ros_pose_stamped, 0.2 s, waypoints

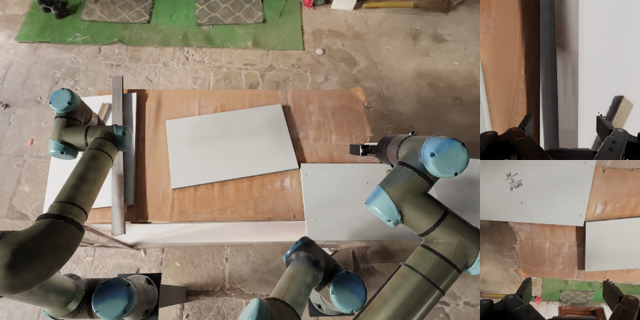R 377 -399 428, 51 0 -86, -3 100 -2, 87. L 558 473 164, 12 1 -99, -11 99 -1, 81. Camera 7 -13 1176, 41 -2 -91, -3 -100 1
right_pose: {position: {x: 0.3774, y: -0.3989, z: 0.4283}, orientation: {x: -0.016, y: 0.965, z: -0.004, w: 0.263}}
right_gripper: {position: 0.0870}
left_pose: {position: {x: 0.5580, y: 0.4728, z: 0.1644}, orientation: {x: -0.053, y: 0.997, z: -0.001, w: 0.060}}
left_gripper: {position: 0.0806}

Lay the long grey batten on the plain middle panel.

left_pose: {position: {x: 0.5968, y: 0.4852, z: 0.1092}, orientation: {x: -0.062, y: 0.998, z: 0.001, w: 0.016}}
left_gripper: {position: 0.0802}
